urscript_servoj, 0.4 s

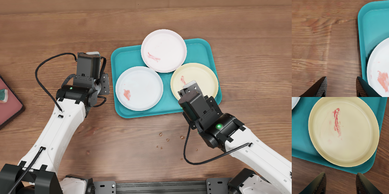R joints 38 71 42 -34 24 4, 269 -131 134, 59 -7 -80, 37 -87 34, 33. L joints -12 83 55 -29 -10 -10, 361 208 147, 56 6 -83, 5 -100 -4, 32. Camera 25 33 923, 33 1 -94, -3 -100 -2
servoj([0.6641, 1.2354, 0.7336, -0.5953, 0.4257, 0.0680]) # right
rq_move(166) # right
servoj([-0.2060, 1.4399, 0.9551, -0.5100, -0.1807, -0.1826]) # left
rq_move(168) # left

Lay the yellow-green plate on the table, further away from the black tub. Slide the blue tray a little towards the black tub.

servoj([0.7236, 1.6400, 1.1818, -0.9384, 0.4149, 0.1345]) # right
rq_move(168) # right
servoj([-0.2056, 1.8720, 1.5097, -0.9132, -0.0948, -0.2672]) # left
rq_move(169) # left
